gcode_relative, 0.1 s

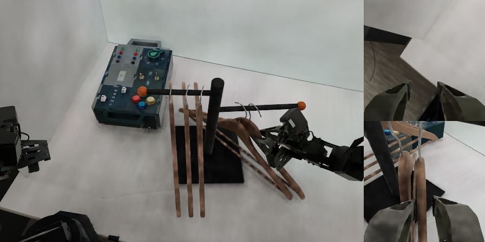R 366 -150 144, 53 68 -51, 79 -62 0, 21. L 153 440 184, 5 30 -95, 50 -83 -24, 39. Camera -88 5 835, 56 8 -82, 14 -99 0

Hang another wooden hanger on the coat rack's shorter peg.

T1 G91 G1 X-0.1 Y0.5 Z-0.1 A0.0 B0.0 C0.0 S19.5
T2 G91 G1 X0.0 Y0.0 Z0.0 A0.0 B0.0 C0.0 S40.2
